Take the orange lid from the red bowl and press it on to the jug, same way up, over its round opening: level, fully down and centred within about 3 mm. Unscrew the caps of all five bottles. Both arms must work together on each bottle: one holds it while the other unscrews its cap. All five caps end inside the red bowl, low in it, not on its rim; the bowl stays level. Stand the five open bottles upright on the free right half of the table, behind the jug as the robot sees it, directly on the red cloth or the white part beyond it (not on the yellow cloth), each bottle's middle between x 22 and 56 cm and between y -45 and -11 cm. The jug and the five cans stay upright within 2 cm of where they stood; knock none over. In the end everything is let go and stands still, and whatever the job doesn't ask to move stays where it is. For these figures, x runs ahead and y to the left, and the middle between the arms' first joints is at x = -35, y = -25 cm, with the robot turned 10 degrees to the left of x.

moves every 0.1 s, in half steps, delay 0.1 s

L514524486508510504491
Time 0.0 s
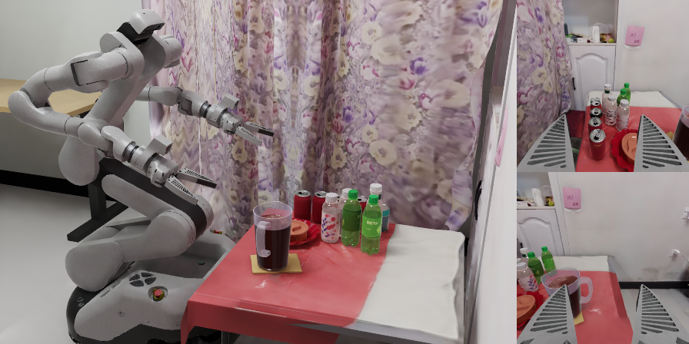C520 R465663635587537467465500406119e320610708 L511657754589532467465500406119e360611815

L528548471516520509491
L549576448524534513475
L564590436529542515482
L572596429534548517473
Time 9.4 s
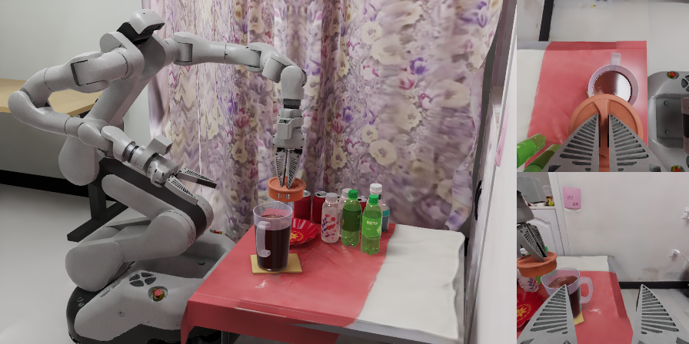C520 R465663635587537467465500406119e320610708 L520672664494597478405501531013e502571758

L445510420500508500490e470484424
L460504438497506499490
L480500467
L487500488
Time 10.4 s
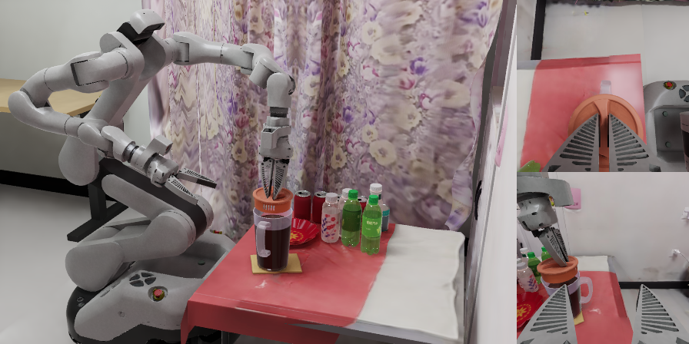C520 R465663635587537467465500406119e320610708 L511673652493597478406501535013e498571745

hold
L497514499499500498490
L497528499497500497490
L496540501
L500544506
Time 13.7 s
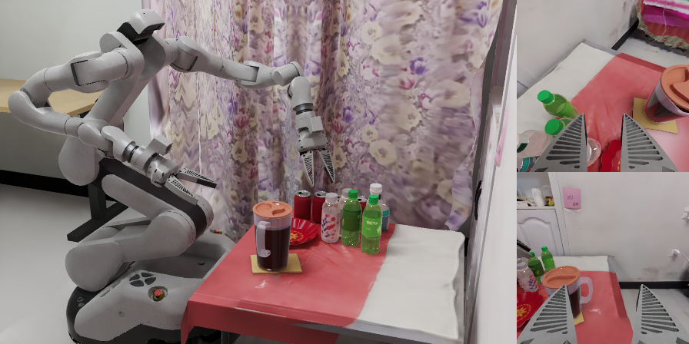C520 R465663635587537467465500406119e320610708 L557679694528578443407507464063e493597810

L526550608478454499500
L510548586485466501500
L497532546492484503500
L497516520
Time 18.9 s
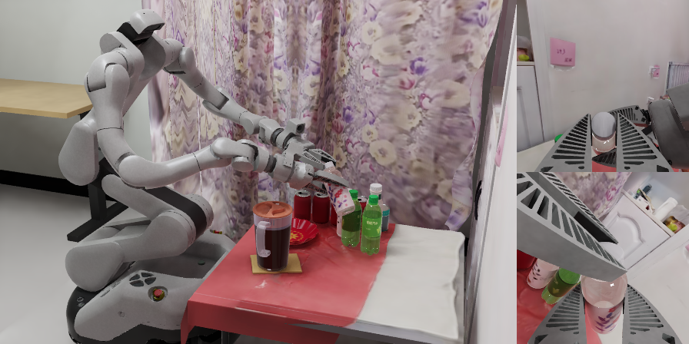C520 R570675677590539519542437435071e408652652 L559657683557509419418501442042e465627824

R501498504500500500475
R504494499494500494475 L497500499500500500514
R506488494486500490490 L497500499
R510478486472500480490 L497500499500500500496
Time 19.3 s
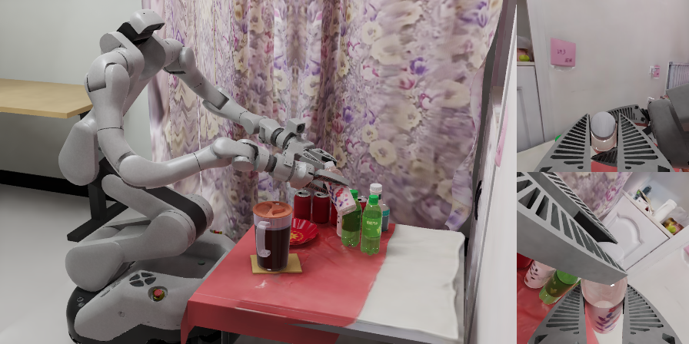C520 R571674677591537517540432438071e408652651 L559657682557509419418501442053e465627824

R515470476460500472490 L498502501500500500492
R515460477452500466490 L498502501500500500495
R514454480448500463490
R509454484451500465490
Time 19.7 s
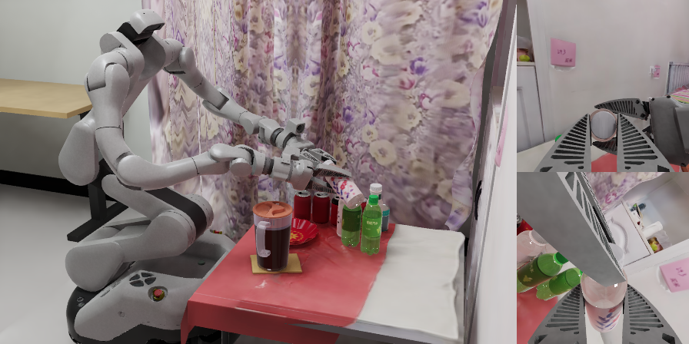C520 R574667672598520507521409464071e405652649 L559657683558509419418501442045e465627824

R507456489454498468490
R506466494466498476490
R504476494477500483490
R501488497488500491490 L500498500500500500482
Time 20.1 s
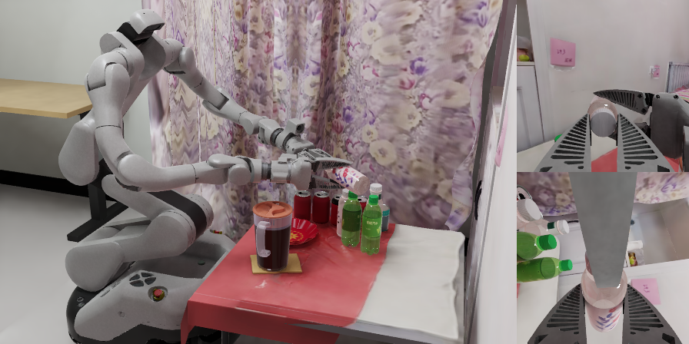C520 R575659671600503505504401489071e405652647 L559657682557509419418501442045e465627824

R501496497 L502500499500500500482
L500500500500500500485
L500500500500500500485
L500500500488498519485
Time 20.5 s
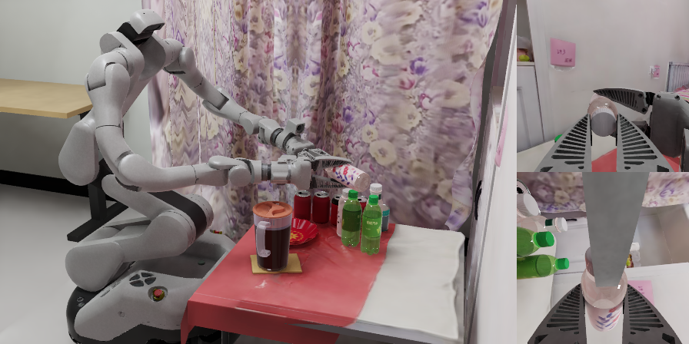C520 R575659671600502505503401490071e405652647 L559657682557509419418501442043e465627823

L500500500474496539490
L499500498455492565490
L499500498444490582490
R501502496 L497502499439488590490
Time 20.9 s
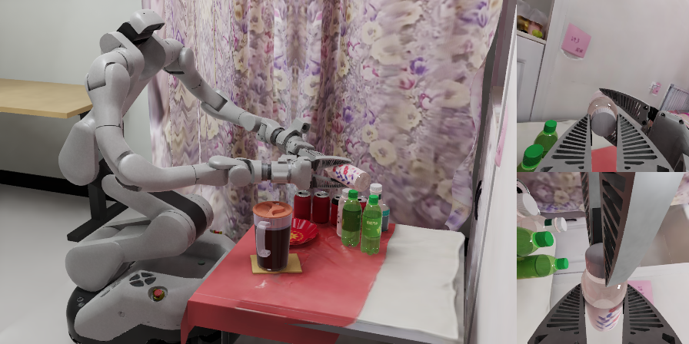C520 R575658671600502505502400490071e405652647 L559656682557510419432451446043e461631822

R501502497 L497504499436488593490e453554475
R501504496 L497504497436488593490e450560467
R502506493 L497506497436488593490
R503506490 L497506497444490582490
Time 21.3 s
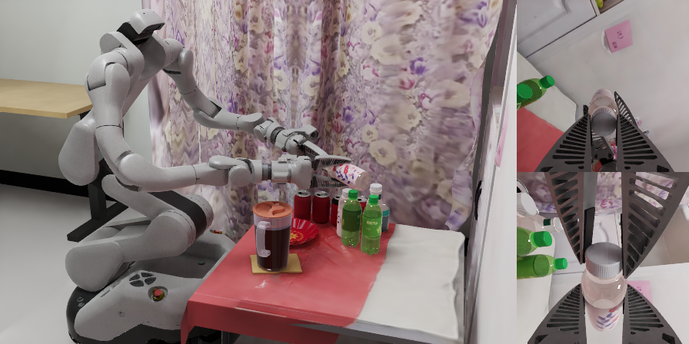C520 R575658670600502505502400491071e405651647 L559656682557511419486404477043e454640818

R504506494 L497504497451492571490
R506504494 L497502499465494549490
R505504492 L499502498477496532490
R514510467510506503490 L483504519493500515490
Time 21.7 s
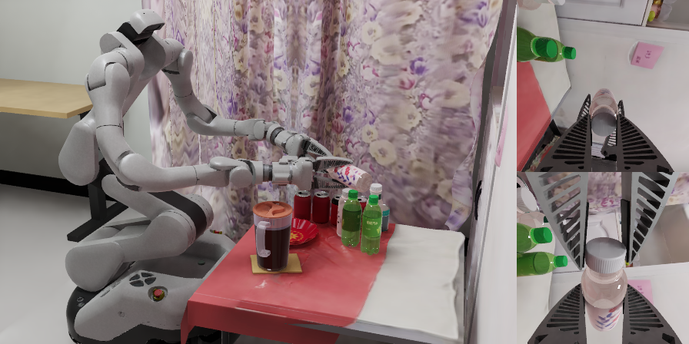C520 R576659669600502505502400491071e406651647 L559656682557511419523403503043e448645814

R520518448518508504490 L471508538503504503490e467496527
R518530415541520507490 L467536539523512492490e486480539
R514542391561530510490 L468564531538518486490
R505560390571534513490 L475582532550522480490
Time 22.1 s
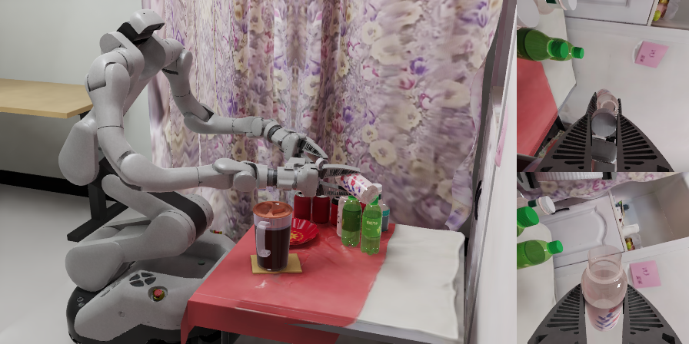C520 R580663651600507493504406465071e409652651 L553661688552519417519402490043e447642819

R499568392571534515490 L477592536559526474490
R491574399571534515490 L478598538563528473490
R487578405573536514490 L480596539561528474490
R478586416573536514490 L481594541561528474490
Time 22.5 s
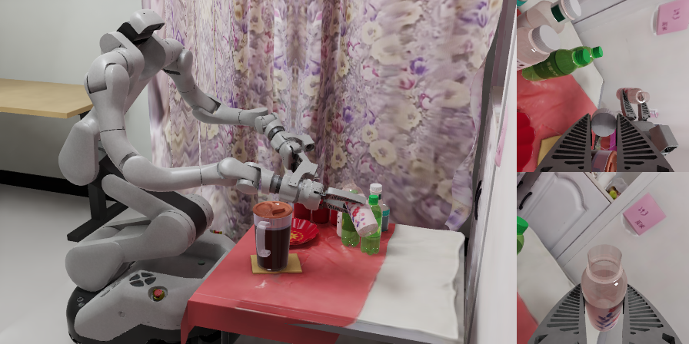C520 R579676628594523476496436424071e413652659 L547681694542544421496414450043e455633825

R475588424573534514490 L483592540561528474490
R470590428573534514490 L484586538560528472490
R470586430573534514490 L486582539560528472490
R477592447561528510490 L486582539560528472490
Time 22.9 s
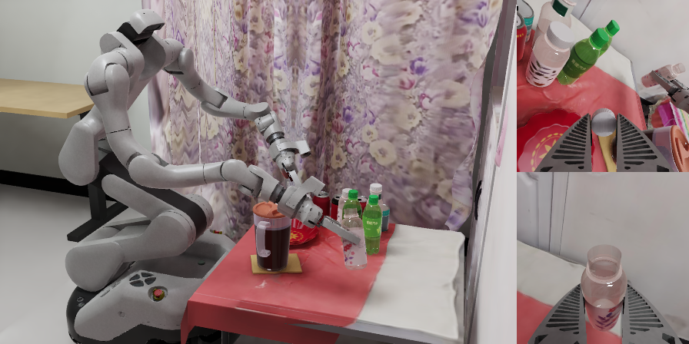C520 R573694610584547471478480405071e421649665 L541702702537568437469445422043e463627825

R484598461548522508490 L488580536560528472490e535504468
R494588483527510505490 L492574531553526475490e528516460
R504564499508502499490 L494570519544522480490
R504544505 L503564509528512488490
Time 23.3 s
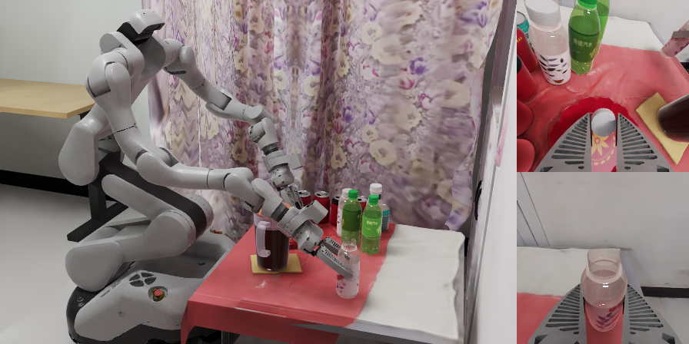C520 R570712604579555474469498405071e428645665 L537719708540581458447484417043e469628819

R501532504 L513556502516506492490
R503512501502500499507 L516550496507502495490
L516544492
R501500502500500500515 L514526497500498500514
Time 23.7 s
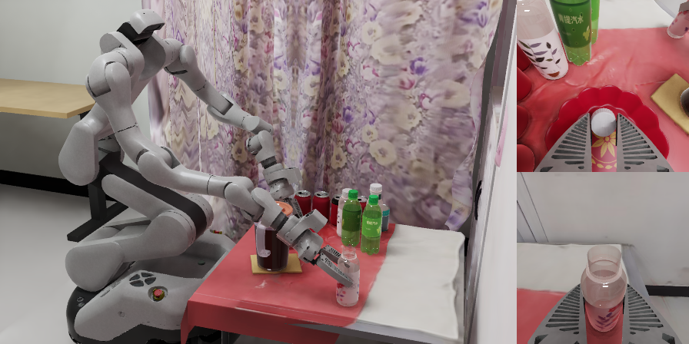C520 R570715605579555474469499405071e429645665 L539730708542583462444491418043e471631813

R501502502500500500515 L509508501500498500509
R489494506502500499511 L503470508501500497508
R480484509 L495442515
R457480516 L512410515500506494500
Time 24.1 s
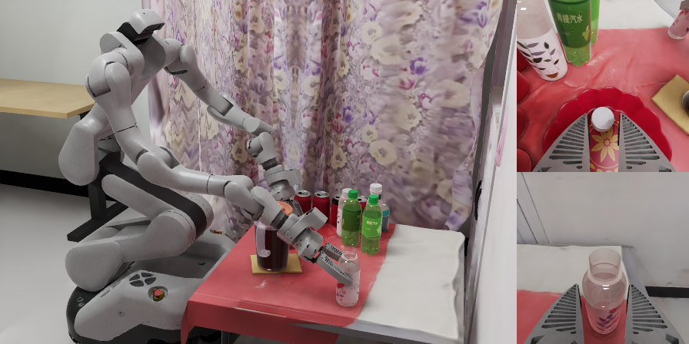C520 R570713605580554474469499405084e426647666 L539725707543582462444491418051e471630814

R442476517 L531392510498514490500
R442478517 L563384498496520484500e521456522
R447484517 L583386489497524480500e528454513
R465496510 L595396487498522482500
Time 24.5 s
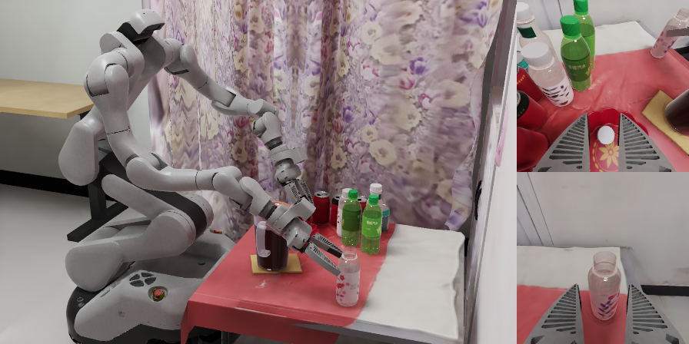C520 R560706608580554474469499405084e418651668 L548704706544577454432495427051e475622818

R482506504 L607398489496518482500
R494508500 L617404494497512486500
R496506499 L619408493498508488500
R496504499 L602422495499504492500
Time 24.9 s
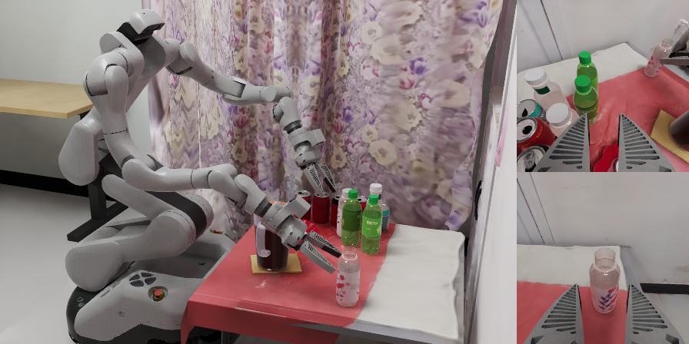C520 R559706609580555474469499405084e416652669 L568687703545572447424499435051e483612816

R497504499 L581438494500504494500
L546466498
L522482501
L507496502
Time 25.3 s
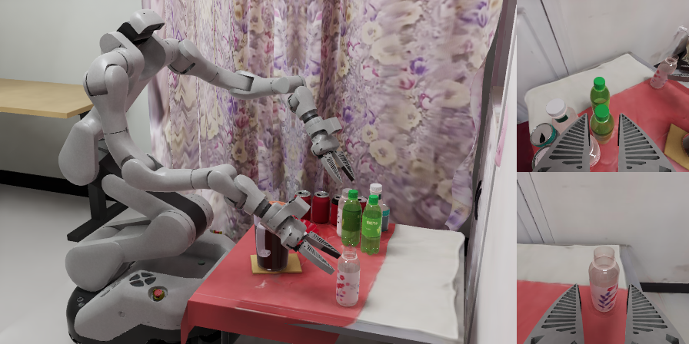C520 R558707609579555474469499405084e416652669 L577679702546570445423501437051e488607813

L506500504
L506500504
L504500505
L503500503
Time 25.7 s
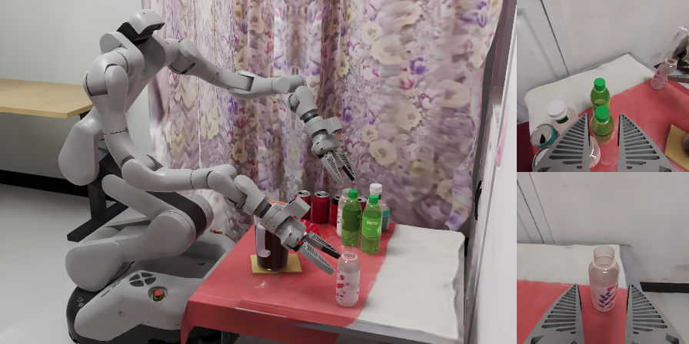C520 R558707609579555474469499405084e416652669 L578679702546570446423501437051e489607813

L503500503
L503498503
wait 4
R496488508498498501505 L509512490
R492478513496496499505 L518526479
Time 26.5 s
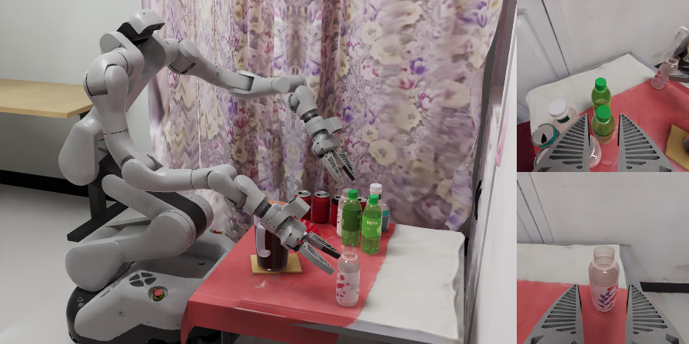C520 R558706609580555474469499405086e415652669 L579680702546571446423502436051e489607811

R485472523494494500500 L522534467
R480474526492492501500 L526534461
R479466535489488500500 L521526465497500499495
R477462542487486500500 L515518471497500499495
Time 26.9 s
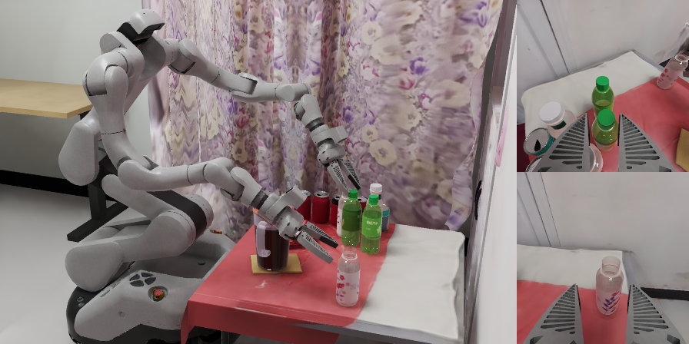C520 R557698614582552476475495403087e410654668 L584687697547571447423502436050e492609806

R479460548485482499505 L507510483498500501467
R482458551483480500505 L501502491498502501471
R484462550480478499500 L498500494498502501485
R487462553480478499500 L499502496500500500486
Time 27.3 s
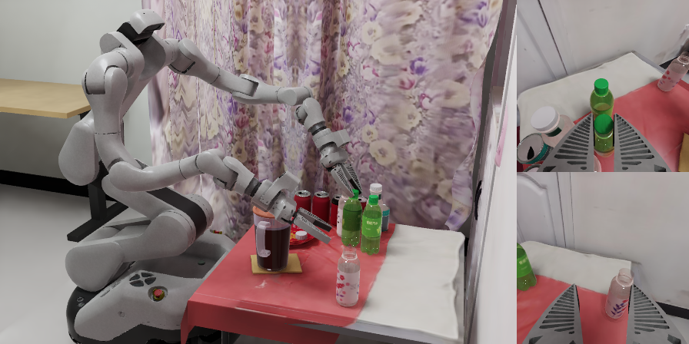C520 R554688625586548482489485402091e403656666 L585688695546570446423501436033e493609803

R493464556480476497500 L497478499500500500486
R496464559478476497500 L495456498
R498466558478474497500 L476456494495502498490
R500466559477472496500 L456470490494502494490
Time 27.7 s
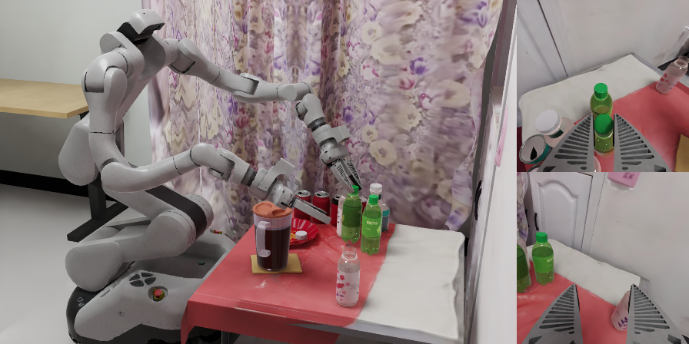C520 R554680637589545492505471404091e397656659 L584681694547569445423501436033e491609806

R504466558475472494500 L436498489489502493490
R507464561475472494500 L430512483486504490490
R511462560475472494500 L437496478477504485490e436550553
R514462561475472494500 L447466472471506479490e432546552
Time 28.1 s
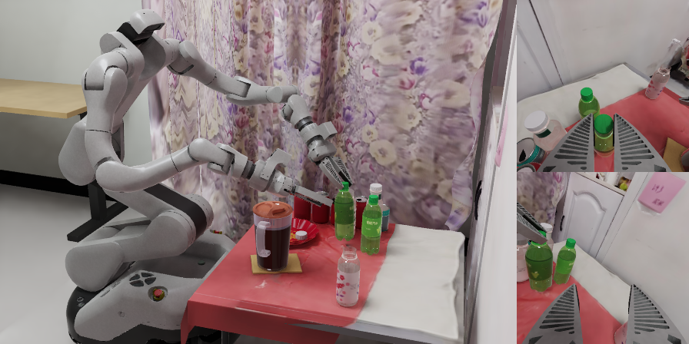C520 R555674650591541503523456413091e395655651 L574677690552558437422501437033e483615814

R513464559475472494500 L453446464463508475490
R514464557476472494500 L458430460460508472490
R513468547479476495500 L470422464461506474490
R512474540482480496500 L474424465463508475490
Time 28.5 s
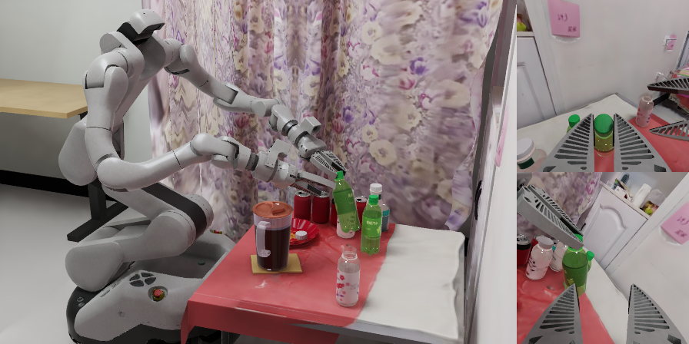C520 R557669662591540514537443427091e397652644 L568662683558528423420501440033e473622820

R510480533486484497500 L484438474472506480490
R507482525488488496500 L489456481478504487490
R504490511493494498500 L491480488489502493490
R502496506 L494496494
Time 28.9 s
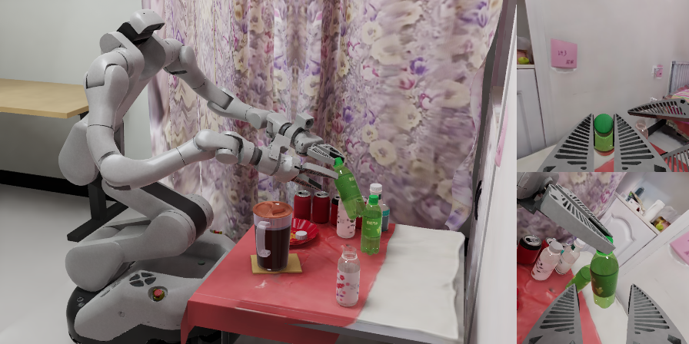C520 R559666667590539519542437434091e399650641 L566652679558510419418501442032e469626820

L497502497
L497500497
L497500497
hold
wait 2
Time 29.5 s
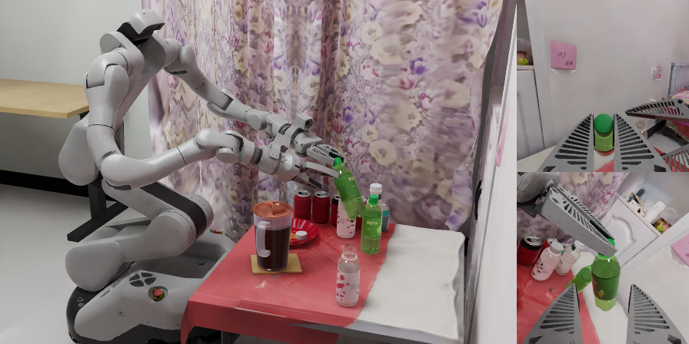C520 R559666668590539519542437435091e401650641 L566652679557510419418501442032e469627820

hold
R527510503
R552520509
R576522511500502500496
R586522514
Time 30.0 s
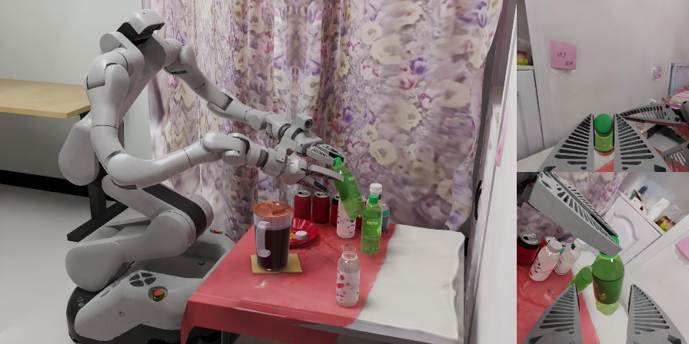C520 R567671669589541519542437435090e406650643 L566652679557510419418501442032e469627820

R574514510499502498495
R556510507
R529504504499500498460
R511498502500500500460
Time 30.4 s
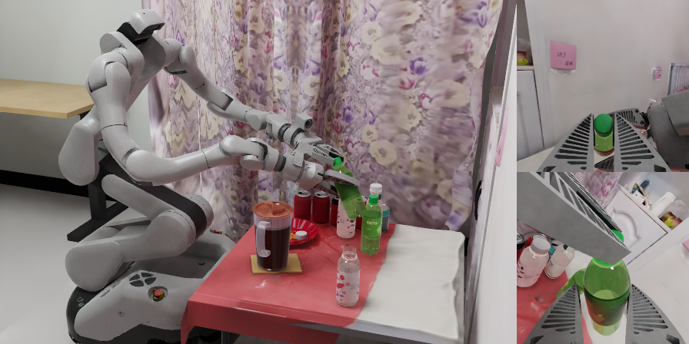C520 R578673671590540518541437435075e415648648 L566652679558510419418501442032e469627820

R501498504500498500471 L498500501500500500507
R501498502500498500471 L497502499
R505494496494498494471 L497502499500502500514
R508488493485500488490
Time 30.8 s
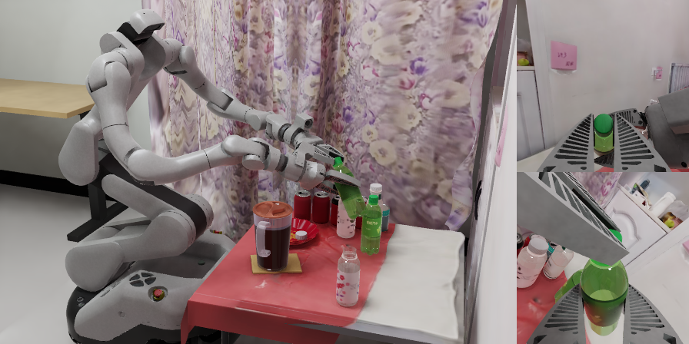C520 R578673670590539518541435436075e416648648 L566652679557509419418501443037e469627820

R514476484471500479490 L501502502501500502496
R515466477460498472490 L503502503501498502492
R515456477452498468490 L501502502500500500495
R515450477449498465490
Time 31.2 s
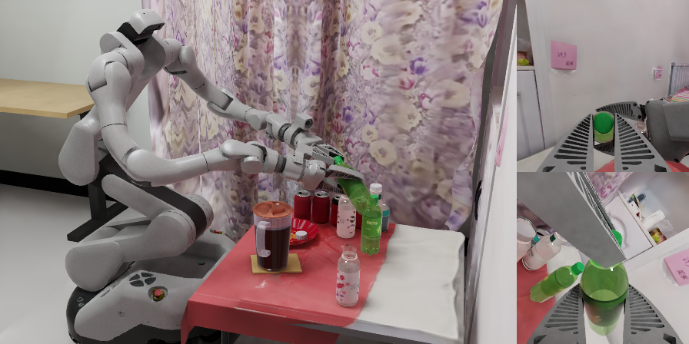C520 R582666666596526509527414456075e414648646 L566652679557510419418501442035e469627820

R514448484452498466490
R510452488454498468490
R506464494466498476490
R503476497477498485490
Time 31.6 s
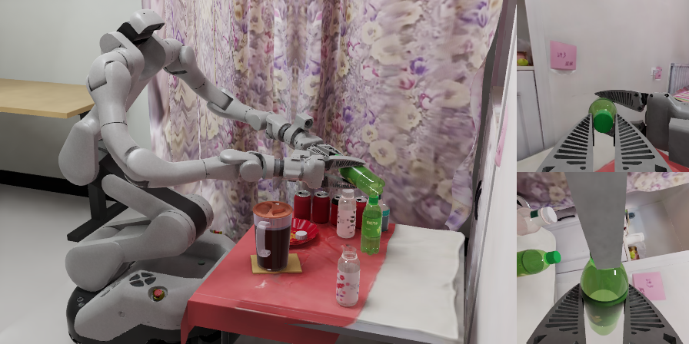C520 R584656663600506504506401486075e413648644 L566652679557509419418501443036e469627820

R502488499489498493490 L500500500500500500482
L502500499500500500482
L500500500500500500485
L500500500500500500485
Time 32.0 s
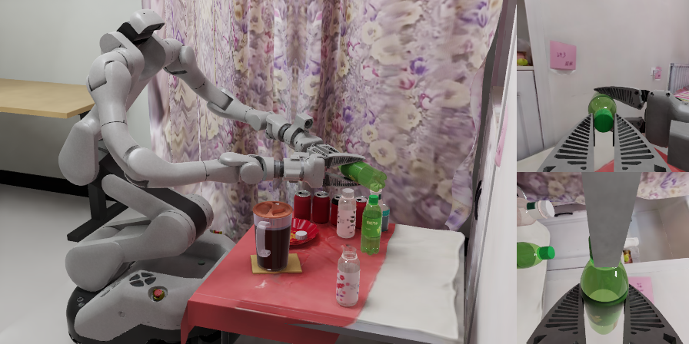C520 R584654663600503505504401490075e413647643 L566652679557509418418501443033e469627820

L500500500486496520485
L500500500474494539490
L500502500457492564490
R499502498 L500502500444490582490
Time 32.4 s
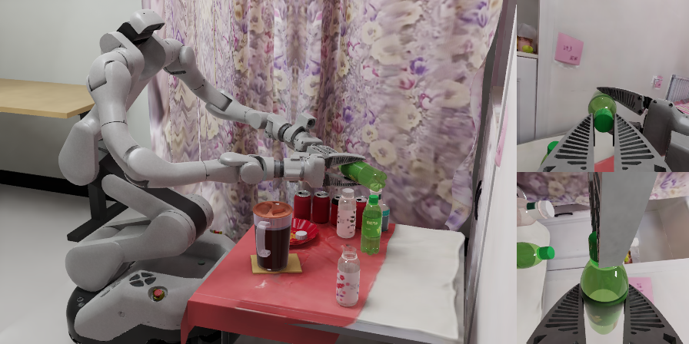C520 R584654663600503505503400491075e413647643 L566651679557510419424469443033e466631818

L499504498439488590490
R499504498 L499504498436488593490e453562464
R501504497 L499504498436488593490e450564454
R502504495 L499504496436488593490
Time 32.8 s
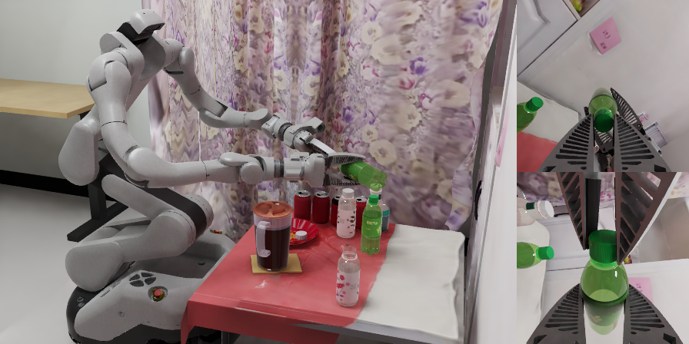C520 R584654663600503505503400491075e413647643 L566651679557511419470410467033e459639813

R504502492 L499502496444488582490
R505500492 L499500498451490571490
R506500494 L499500498465494549490
R507502491 L499500498477496532490
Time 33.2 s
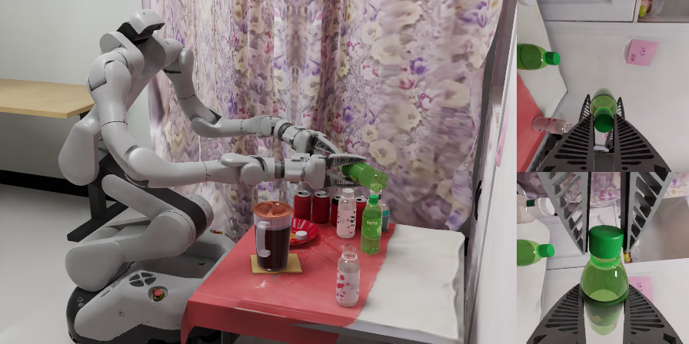C520 R585655662600503505503400491075e414647643 L566651679557511419519402500033e452647807

R509510478508502504490 L482504521494500513490
R513516466515504507490 L466508546507504502490
R499534462533508514490 L458548555531512491490
R486548467545512520490 L455584552550520484490e501466561
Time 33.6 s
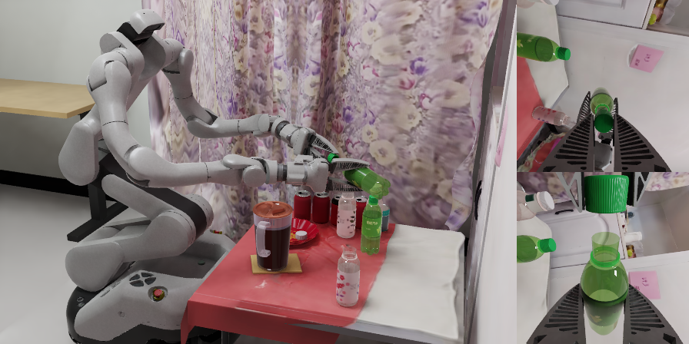C520 R586658655600508503508402480075e414647644 L560654685554517418522403495033e449646811

R472572470559514528490 L458606560562524478490e514456561
R468580465567516531490 L455610563568526476490
R467584463569516532490 L454614566570526475490
R466586465569516532490 L454614566570528475490
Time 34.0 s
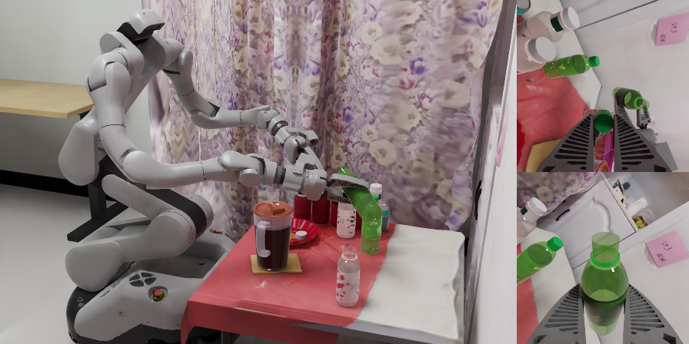C520 R581673647596528500522424438075e413649647 L551676696545545423502413451033e452638821

R466584465569516532490 L456614567570528475490
R466586464569518532490 L461608567570526475490
R467586463567518533490 L461604567570526475490
R468586465567516533490 L462602567569528473490
